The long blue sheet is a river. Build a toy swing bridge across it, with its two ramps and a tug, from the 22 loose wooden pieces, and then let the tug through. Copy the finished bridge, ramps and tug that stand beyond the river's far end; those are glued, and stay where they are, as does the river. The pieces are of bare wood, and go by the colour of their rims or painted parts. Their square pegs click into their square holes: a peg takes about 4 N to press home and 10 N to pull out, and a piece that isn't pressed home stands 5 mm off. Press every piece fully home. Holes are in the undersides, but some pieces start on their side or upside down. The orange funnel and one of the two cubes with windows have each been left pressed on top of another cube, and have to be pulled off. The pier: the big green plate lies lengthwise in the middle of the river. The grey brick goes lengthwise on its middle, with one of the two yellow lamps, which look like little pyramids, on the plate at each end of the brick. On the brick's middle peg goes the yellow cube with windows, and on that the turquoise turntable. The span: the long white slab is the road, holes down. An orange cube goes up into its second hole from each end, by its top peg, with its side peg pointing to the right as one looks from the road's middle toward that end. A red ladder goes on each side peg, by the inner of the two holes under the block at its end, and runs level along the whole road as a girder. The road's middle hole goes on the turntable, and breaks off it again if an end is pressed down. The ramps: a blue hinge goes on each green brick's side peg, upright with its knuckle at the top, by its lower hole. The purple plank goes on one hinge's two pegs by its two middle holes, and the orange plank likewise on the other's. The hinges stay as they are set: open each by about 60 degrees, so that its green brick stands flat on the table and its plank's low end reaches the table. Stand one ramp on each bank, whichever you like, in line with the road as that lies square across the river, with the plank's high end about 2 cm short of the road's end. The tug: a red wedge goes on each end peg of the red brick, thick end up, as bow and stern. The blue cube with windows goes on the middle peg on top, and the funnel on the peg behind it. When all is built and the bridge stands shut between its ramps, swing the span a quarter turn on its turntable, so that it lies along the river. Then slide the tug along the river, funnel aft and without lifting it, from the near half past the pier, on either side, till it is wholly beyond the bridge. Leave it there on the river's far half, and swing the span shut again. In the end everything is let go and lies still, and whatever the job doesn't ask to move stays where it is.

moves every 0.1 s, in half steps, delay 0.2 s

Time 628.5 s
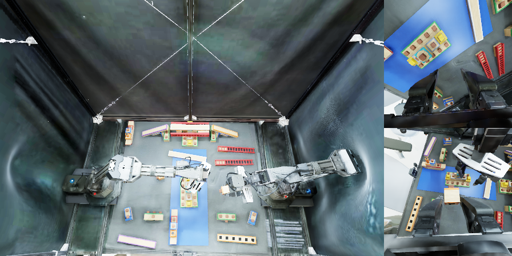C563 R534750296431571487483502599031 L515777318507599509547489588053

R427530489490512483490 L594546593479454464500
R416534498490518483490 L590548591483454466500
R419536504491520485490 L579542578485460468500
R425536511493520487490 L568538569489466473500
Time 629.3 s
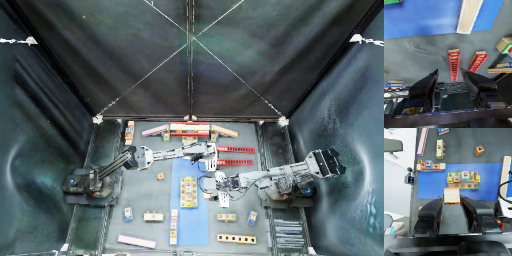C563 R514762294442581489498512599031 L539792343537593501501498600053

R485504507 L519512516499494494500
R489500507 L511504513498496496500
R491500507 L509498513498496496500
R491500507 L509498513498496496500
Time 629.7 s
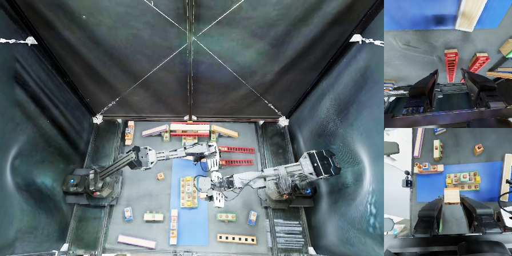C563 R512763294443581490501513599031 L542795345539592502498499600053

R491500505 L507498513
R491500505 L507498513
R493498505 L505498511
R496498504 L503500506
hold
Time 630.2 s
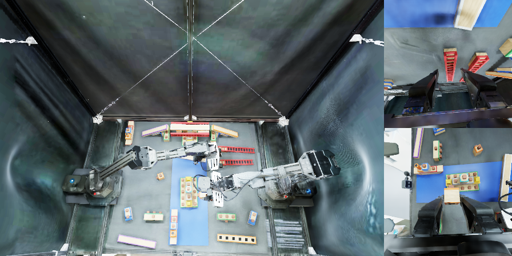C563 R511763295443581490502513599031 L543795346540591502497500600053

hold
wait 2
L506510499
L510522499
L516538502
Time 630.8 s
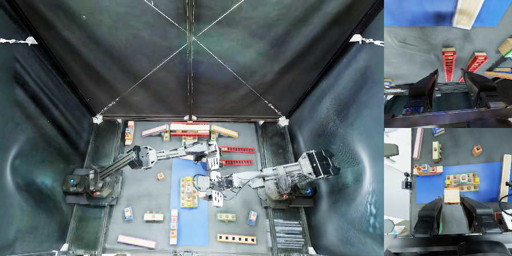C563 R510763295442581490502513599031 L543796347541591502496500600053

L520544500
L518538500
L514528499
L508510499
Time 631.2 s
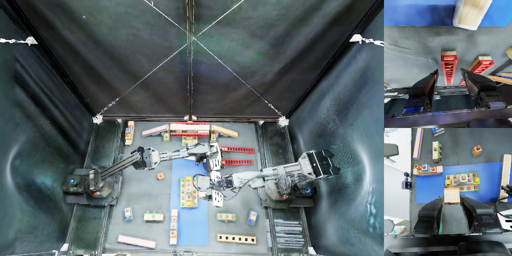C563 R510763295442581490502513599031 L546803347541591502496500600053

hold
hold
hold
hold
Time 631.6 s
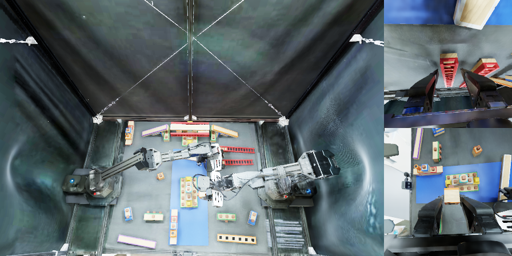C563 R510763295442581490502513599031 L547804347541591502496500600053

L498500496
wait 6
L498500498500500500460
L500498500500500498460
L500498500500500498460
L500496498500500498469
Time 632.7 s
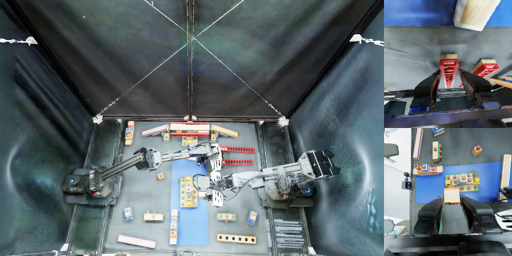C563 R510763295442581490502513599031 L547805347541591502496500600031

L500496498500500500469
L500494500500500500469
L502492500
L502496500
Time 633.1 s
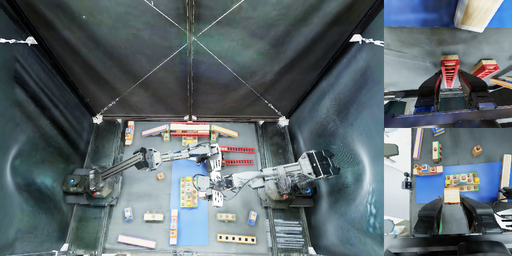C563 R510763295442581490502513599031 L547805347541591502496500600031

L504492500
L504496502
L504496500
hold
